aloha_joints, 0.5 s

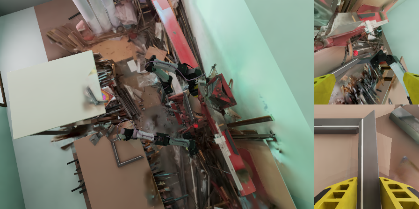R joints 148 155 119 -14 -21 -24, -575 -23 -46, -70 2 -71, 1 100 1, 27. L joints -39 52 57 -42 32 -35, 154 73 267, 19 -83 -53, -42 -56 72, 94. Camera -248 -97 1397, 7 17 -98, 93 -36 0
[-0.674, 0.916, 0.988, -0.737, 0.551, -0.617, 0.99, 2.591, 2.711, 2.080, -0.239, -0.362, -0.414, 0.29]

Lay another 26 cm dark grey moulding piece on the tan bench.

[-0.674, 0.916, 0.988, -0.737, 0.551, -0.617, 1.00, 2.600, 2.731, 2.073, -0.221, -0.344, -0.390, 0.00]
